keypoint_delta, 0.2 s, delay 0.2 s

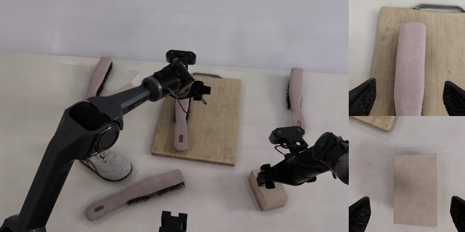R 250 788 453, -25 93 28, 95 18 25, 83. L 24 785 741, 9 82 56, 99 0 -15, 69. Camera 885, 0 77 64, 100 0 0

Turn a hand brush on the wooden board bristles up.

R500500500495499499504501501 L503549513497499500506499499
